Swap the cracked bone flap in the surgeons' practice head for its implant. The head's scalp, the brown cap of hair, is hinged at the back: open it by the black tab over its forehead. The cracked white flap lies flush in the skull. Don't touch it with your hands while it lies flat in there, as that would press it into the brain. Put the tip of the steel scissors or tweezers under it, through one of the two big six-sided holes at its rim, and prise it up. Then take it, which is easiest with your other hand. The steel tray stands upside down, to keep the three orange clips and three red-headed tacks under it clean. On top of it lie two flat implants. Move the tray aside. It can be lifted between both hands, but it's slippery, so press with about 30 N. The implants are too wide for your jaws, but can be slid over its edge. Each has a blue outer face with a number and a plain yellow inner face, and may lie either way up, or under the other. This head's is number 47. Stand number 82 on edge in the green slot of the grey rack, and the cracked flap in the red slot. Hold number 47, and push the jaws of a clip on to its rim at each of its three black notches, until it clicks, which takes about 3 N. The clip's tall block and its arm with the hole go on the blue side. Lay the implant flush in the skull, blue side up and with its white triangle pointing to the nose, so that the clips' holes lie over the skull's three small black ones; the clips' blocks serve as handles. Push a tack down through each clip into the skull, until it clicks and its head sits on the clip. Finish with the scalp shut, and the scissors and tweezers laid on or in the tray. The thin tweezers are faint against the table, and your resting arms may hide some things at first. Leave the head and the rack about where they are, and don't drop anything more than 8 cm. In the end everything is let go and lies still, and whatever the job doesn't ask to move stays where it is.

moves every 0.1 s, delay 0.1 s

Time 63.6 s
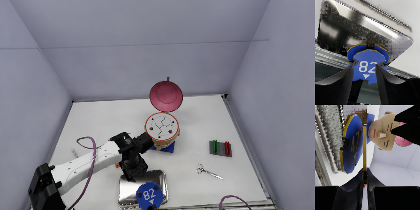C550 R488693276477529593492404528005 L475686306496600504582501557040

R502490495496502501496 L500497505
R501496495496502500496 L501497504
R502502496497502500496 L500499502
R502504496497502499496
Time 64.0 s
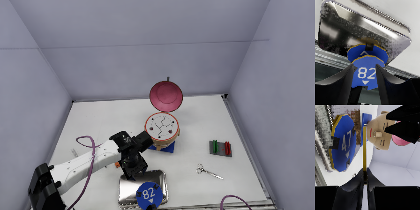C550 R487689276477529593493404528005 L475685307497600505583500556040

R502505496497502500496
R502505495497501500496
R501505496497501500496
R501505496
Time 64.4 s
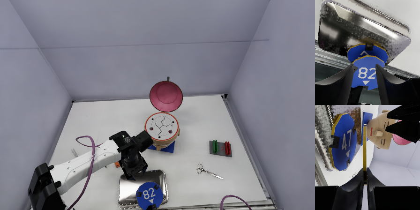C550 R488689276478530593494405530005 L475685307497600505583500555040

R500504497
R499502497
R499502498
hold
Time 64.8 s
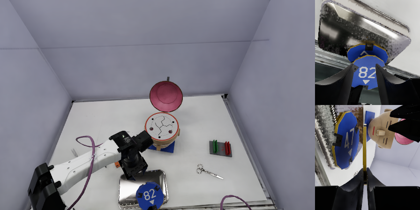C550 R488690275478532592493405531005 L475685307497600505583500555040

hold
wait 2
R506499515495508500496 L492493513506502499505
R512498528489516500496 L484485526511505499505
R522491550481529504496 L468470543519506499500
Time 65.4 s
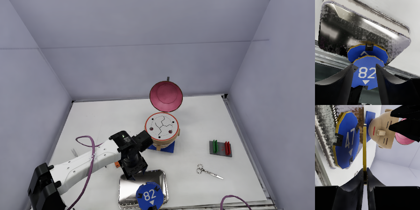C550 R489690276480533592494406533005 L474685308497600506583499555042

R530482568475538508496 L458457555525507498500
R537476574472541516496 L449447558530506499500
R542476571471541520496 L444444556531506502500
R546481563473537524496 L440446553532505506500
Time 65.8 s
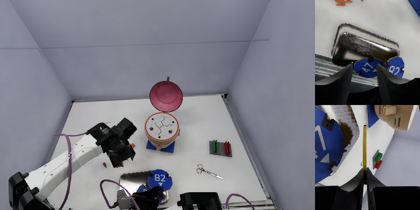C550 R496687295509549587515413548005 L462675320498598522584490554044

R546485557475534526496 L438449552533504509500
R546486552479530531496 L432456553534501513500
R545485550484528534496 L427461554535499516500
R544486549491525537496 L421474551534495520500
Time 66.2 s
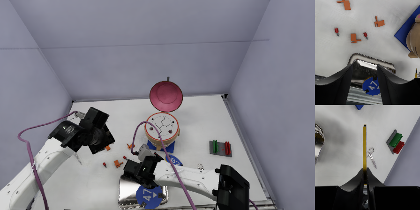C550 R515679318527574561562438548005 L438657334491584553584478549044

R544488549497522538496 L417486548531493524500
R547493548504518537496 L415495541528490527500
R549497548510516535496 L413497535527488528500
R553499547517513532496 L416502528526486527500
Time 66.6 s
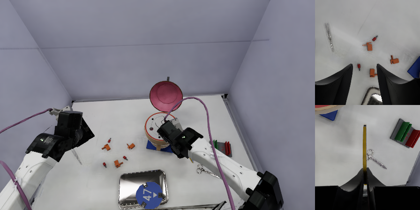C550 R534675333518584550591467524005 L411656342468566568583485553044

R555498549524511529496 L420505522525485526500
R561496545530509524496 L435517521522487522500
R567492541534508519496 L448527521520489518500
R564490532534507511496 L467542520517493513500
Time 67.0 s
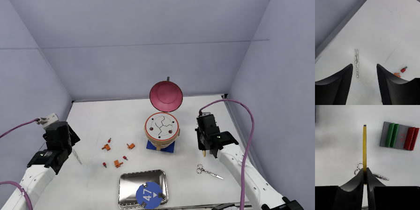C550 R557678342510580559599490497005 L388665343444547569576496565044

R559489525533506505496 L480552519516495508500
R537499518524502501496 L491559510512498505500
R521508513517499500496 L496560501510499503500
R507504514512496499496 L498546494507500502500
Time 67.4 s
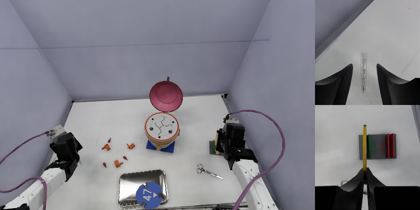C550 R576681344515569571598499480005 L381688343438542566573501568044

R503498514510495499496 L499535491505500502500
R502490515510496498496 L498513497507500502500
R502489515510496498496 L499501501508500502500
R502491513509496498496 L499495503507500501500
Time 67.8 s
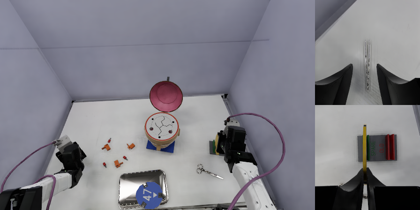C550 R577683344514567573598500481005 L381701339438543566573503568044

R502491512509496498496 L499495503506500501500
R502492511508497498496 L499498501504500501500
R501492509507498499496 L499498501504500501500
R501491508506499499496 L499499500503500501500
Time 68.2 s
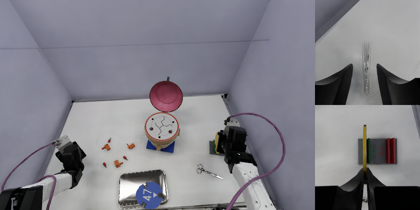C550 R577683345512565575599500484005 L381700340438540567573501568044

R501493506504500499496
R501496503
hold
hold
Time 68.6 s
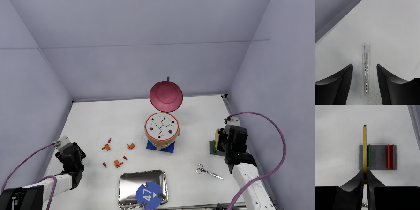C550 R577681348512561579599501485005 L381700340437538568574500568044

R500501498
R500501498
R499501499
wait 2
R500501498
R500501498
hold
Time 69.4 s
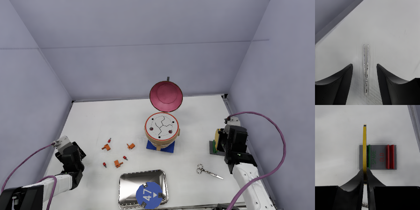C550 R577681347512561578599501485005 L381699340437538568573499568044

hold
hold
hold
hold
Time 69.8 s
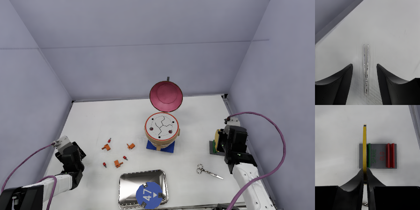C550 R577682347512562578599501485005 L381699340437538568573499568044

R502501502
R503504502
R503504502
R502504502
R502504502
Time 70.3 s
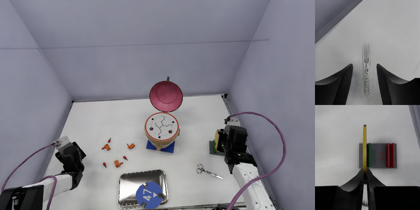C550 R577682347512562578599501485005 L381700340437538568573500568044

R502504502
R502504502
R502504502
R501504502
R501503502
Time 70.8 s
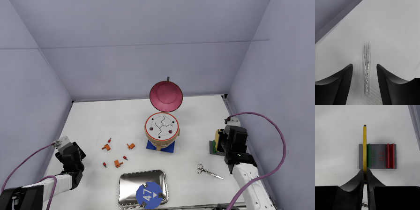C550 R577682347512561578599501484005 L381700340437538568573500568044

R500503501
hold
hold
hold
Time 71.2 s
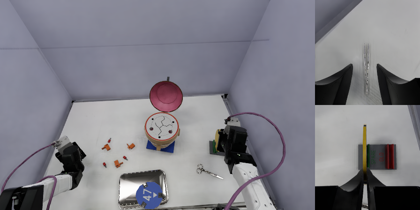C550 R577682348512561578599501484005 L381700340437538568573500568044

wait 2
R500503502501501500496
R501507503
R502512504
R501515504502501500496
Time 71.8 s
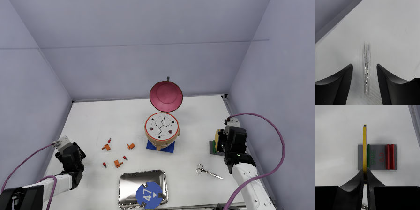C550 R578684348512561578599500484005 L381700340437538568573500568044

R501519501501501500496
R500523499500501500496
R500514500
R500506502
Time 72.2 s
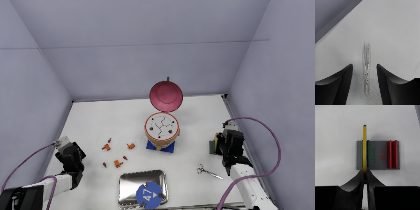C550 R578690347513562578599500484005 L381700340437538568573500568044

R499505499
R499505498
R499505498
R499505498
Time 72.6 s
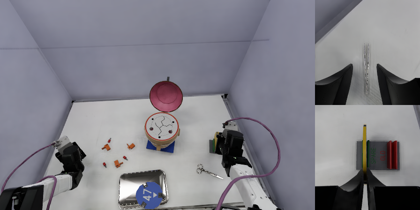C550 R578691348513560579599500484005 L381700340437538568573500568044

R499505498
R500505497
R500504497
R500504497
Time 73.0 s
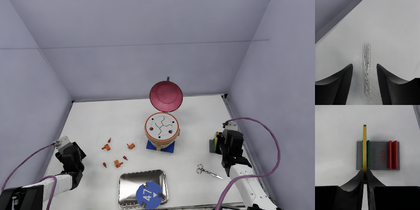C550 R578691348513560579599500483005 L381700340437538568573500568044

R500504497
R500504497
R500504497
R500504497498500500526 L501506505505499500485
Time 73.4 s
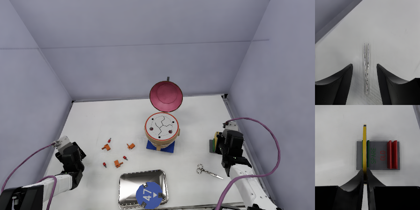C550 R578691348513560579598501483005 L381700340437538568573500568044

R499504497498499500526 L502512509509499500485
R496501483495499501523 L503522507507499500489
R492491473495498501500 L504523506505500500500
R491477466 L503514507506499500500
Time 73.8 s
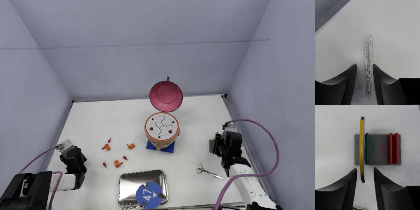C550 R578694345514565575598500482030 L381709339437541566573503569030

R491468463 L503511507506500500500
R493461468504497496500 L503503506506500500500
R495458474505496492500 L504502504504501499500
R487447508511486478500 L505502501501501499492
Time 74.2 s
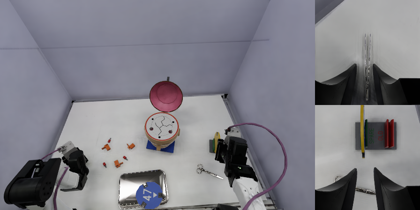C550 R576686334514564575598499482030 L380713340435537566572501570030

R477435541517476466500 L505502501500501499492
R460428563522470460500 L505502501500501499486
R452425570526471459500 L505502500500501499492
R442427564530475462500 L504502500500501499479
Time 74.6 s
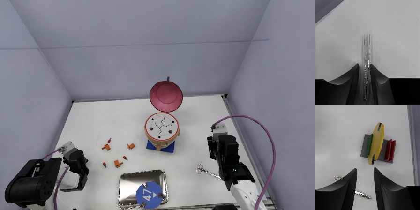C550 R568678338510557582598479502030 L380713340435537567572500570021

R435426558533477465500 L503502500500501499484
R427430546536480470500 L501502499499501500491
R422436537537482474500 L501502499
R419449518536485479500 L501502499
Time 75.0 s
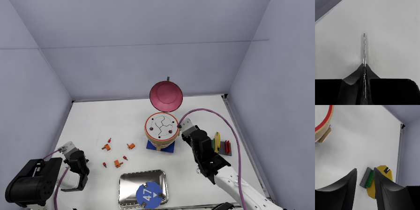C550 R545671352499541591579445526030 L381713340436537567572499569004

R420460503535486483500 L501502499
R429476486530488486500 L501502499
R438486476525490488500
R455487477519492493500
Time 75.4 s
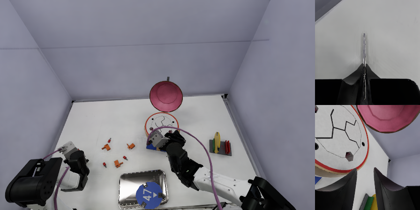C550 R515670351482519596554420526030 L381713340436537567572499569004

R467487481515494497500
R485481491511498502500
R494479498509500505500
R498479502507501505500
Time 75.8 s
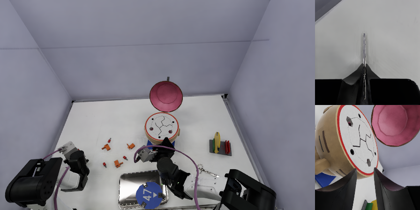C550 R505673344476512596544413522030 L381713340436537567572499569004

R498481502506500505500
R497484502505499504500
R497485501504499504500
R497487501503499504500
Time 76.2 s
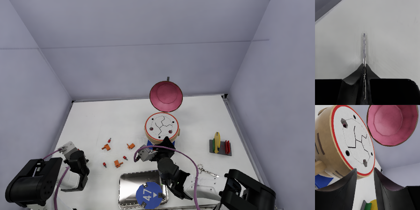C550 R505671345477509597546413519030 L381713340436537567572499569004

R497489501502499503500
R497491501502499503500
R497492500502499502500
R497492500502499502500
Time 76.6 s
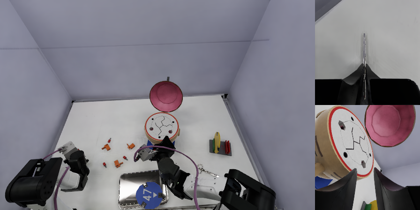C550 R505670345477507597547413518030 L381713340436537567572499569004

R498494500
R498495500
R498496501
R498497501
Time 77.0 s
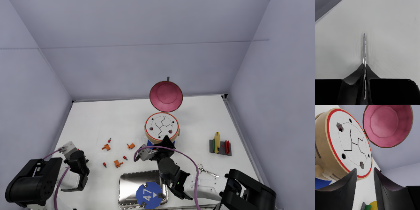C550 R505669345476506597548414517030 L381713340436537567572499569004

R498498501
R499498501
hold
hold
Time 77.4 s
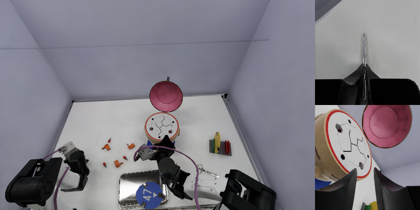C550 R504668345476506597548414517030 L381713340436537567572499569004

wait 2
L500495494495500499497
L501490489490500499497
L509477496487505500497
L515466507488510500497
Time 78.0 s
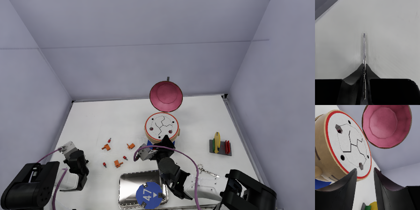C550 R504668345476505597548414517030 L382713338438542566573503568004

L534456532488521500497
L549449551488529500497
L564444552486536500497
L570442545484539500497
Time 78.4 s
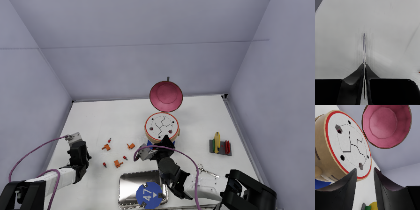C550 R504668345476505597548414517030 L393704345453555569586512549004

L573438529484540500497
L574434520485540500497
L577434512486541500497
L578435507486542500497
